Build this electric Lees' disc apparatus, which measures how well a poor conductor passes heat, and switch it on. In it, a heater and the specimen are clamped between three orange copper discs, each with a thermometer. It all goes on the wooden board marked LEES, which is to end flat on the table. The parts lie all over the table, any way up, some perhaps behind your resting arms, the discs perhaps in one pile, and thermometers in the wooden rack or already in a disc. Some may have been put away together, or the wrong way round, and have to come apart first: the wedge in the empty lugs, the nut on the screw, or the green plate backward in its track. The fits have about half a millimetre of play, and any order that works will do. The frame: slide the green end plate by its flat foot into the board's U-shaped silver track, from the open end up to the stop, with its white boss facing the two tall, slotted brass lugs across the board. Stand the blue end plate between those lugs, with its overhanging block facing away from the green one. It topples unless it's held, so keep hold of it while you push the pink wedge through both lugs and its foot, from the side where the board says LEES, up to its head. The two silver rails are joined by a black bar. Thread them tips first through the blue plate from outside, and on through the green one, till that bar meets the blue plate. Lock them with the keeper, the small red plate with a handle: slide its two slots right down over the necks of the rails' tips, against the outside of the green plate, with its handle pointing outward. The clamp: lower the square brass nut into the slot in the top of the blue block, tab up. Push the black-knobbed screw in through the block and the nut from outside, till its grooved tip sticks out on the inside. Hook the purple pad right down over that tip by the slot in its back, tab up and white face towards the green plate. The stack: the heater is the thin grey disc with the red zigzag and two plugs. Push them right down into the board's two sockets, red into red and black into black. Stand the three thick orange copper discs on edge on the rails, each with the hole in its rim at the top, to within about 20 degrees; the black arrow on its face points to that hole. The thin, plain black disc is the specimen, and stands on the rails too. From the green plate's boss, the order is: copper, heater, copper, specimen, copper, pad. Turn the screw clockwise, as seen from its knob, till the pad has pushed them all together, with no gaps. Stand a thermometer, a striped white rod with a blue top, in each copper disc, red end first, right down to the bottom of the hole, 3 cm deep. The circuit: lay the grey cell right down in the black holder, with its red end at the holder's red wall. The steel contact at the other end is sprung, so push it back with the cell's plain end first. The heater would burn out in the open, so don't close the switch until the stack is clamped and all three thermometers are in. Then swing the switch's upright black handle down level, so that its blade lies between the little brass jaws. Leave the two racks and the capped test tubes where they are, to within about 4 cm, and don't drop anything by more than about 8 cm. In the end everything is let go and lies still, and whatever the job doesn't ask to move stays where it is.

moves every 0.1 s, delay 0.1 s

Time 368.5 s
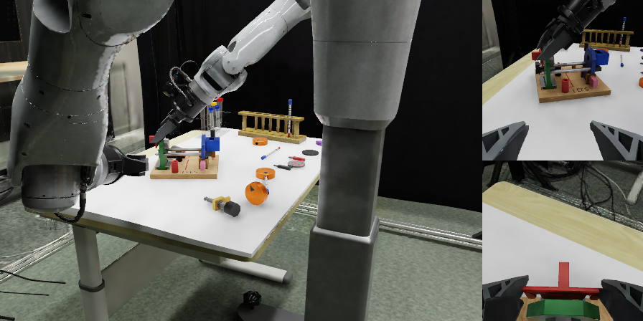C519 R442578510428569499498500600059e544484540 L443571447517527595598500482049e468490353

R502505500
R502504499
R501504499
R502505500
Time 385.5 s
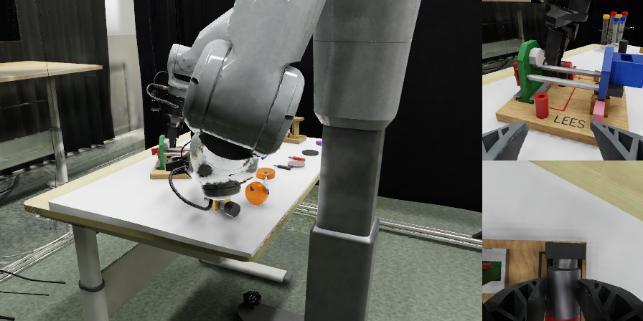C519 R448593531476597499497500600025e527483530 L467584485467526591594500534049e500523360

R499503500
R500503500e496498498
R499502500e496497498
R500500500
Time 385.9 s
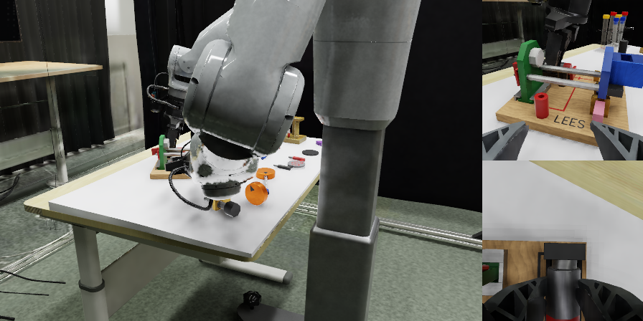C519 R448593531475597499498500600025e526483530 L467584485467526591594500534049e500523360

hold
hold
hold
hold
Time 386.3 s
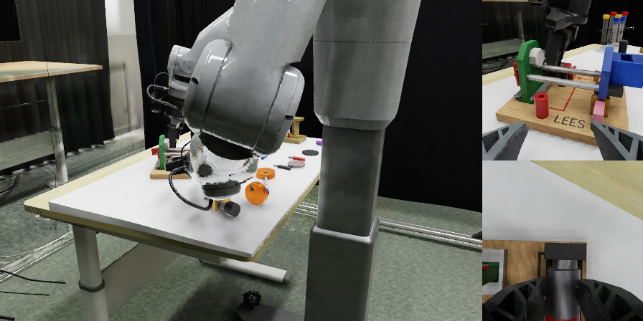C519 R448593531475597499498500600025e526483530 L467584485467526591594500534049e500523360

R500500500500500500515
R500500500500500500515
R501497500500500500513
R502493500
R503487502
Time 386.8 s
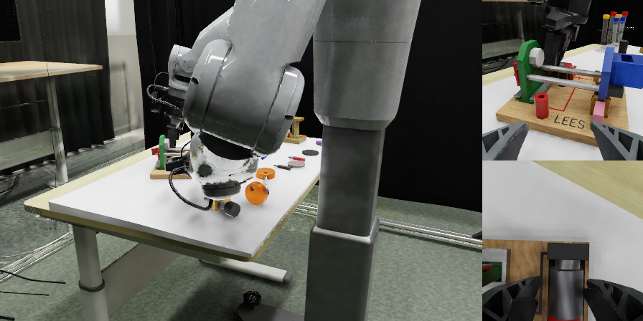C519 R449592531475597499497500600038e527482531 L467584485467526591594500534049e500523360

R503484502
R503480501
R505477501
R502468501
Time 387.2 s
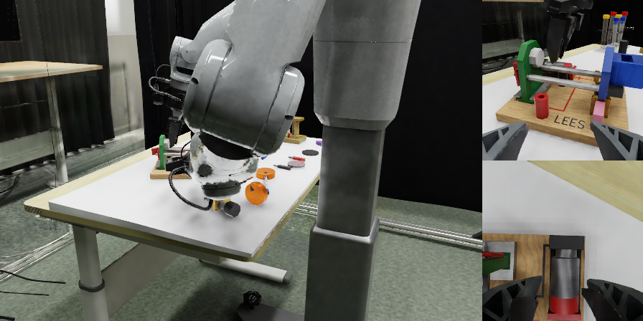C519 R451585531476597499497500600038e530477535 L467584485467526591594500534049e500523360

R500460502
R497456501500500501512
R497456502500500501512e507471508
R498473501500500501507e502479504
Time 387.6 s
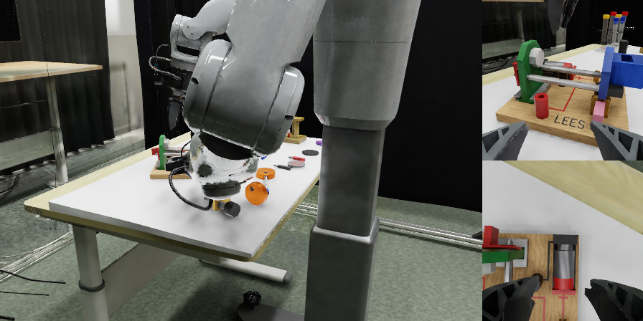C519 R451569530475597499498501600049e534470539 L467584485467526591594500534050e500523360

R498489504
R501499502
hold
hold
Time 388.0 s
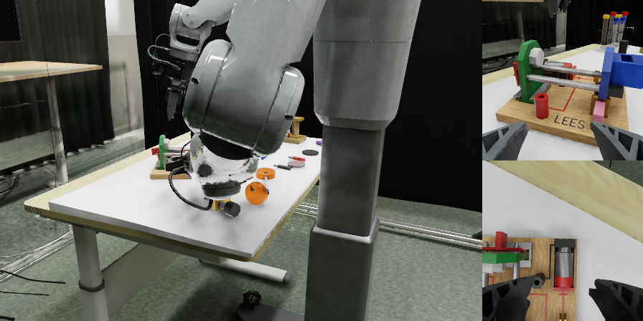C519 R450567531475597499497500600049e534466539 L467584485467526591594500534050e499522360

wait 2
L501495499493505502484
L502489498486509503484
L502481498485510505490
L505481498486510504500
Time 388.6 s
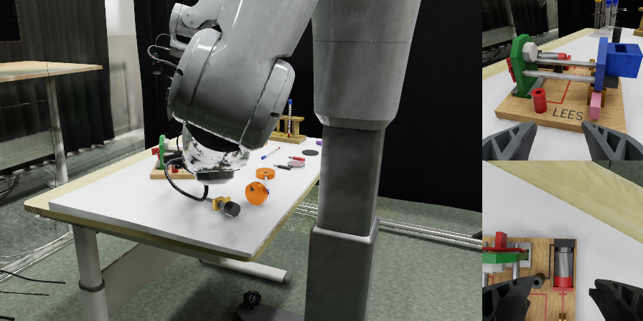C519 R450567531475597499497500600049e534466539 L468581484475543587597509523035e494518357

L508484496485511504500
L507484494485511504500
L510484494485511504500
L510486493485510504500
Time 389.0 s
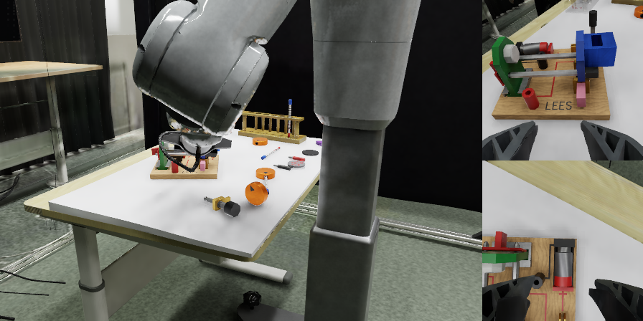C519 R450567531475597499497500600049e534466539 L472577481484559579598517507035e487513355

L511487492485511504500
L512489490485511505500
L512490490485510505500
L514491490485510504500
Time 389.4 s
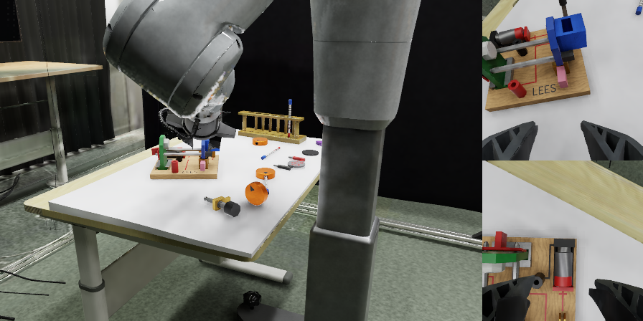C519 R450567531475597499497500600049e534466539 L476574477491575565597522488035e480509357

L514492490485511504500
L514493490485511504500
L513495489485511504500
L514496490484511504500
